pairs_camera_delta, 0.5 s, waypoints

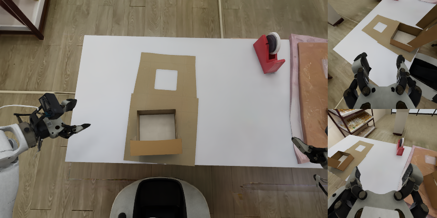R 430 58 619, -35 -79 50, 93 -33 12, 120. L -273 17 700, 72 -35 60, 55 82 -18, 77. Camera 881, 0 -28 -96

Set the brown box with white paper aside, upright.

L: position x=+50 y=-4 z=+22 rotation rx=-1.9 ry=+0.1 rz=+9.2 grip=-10
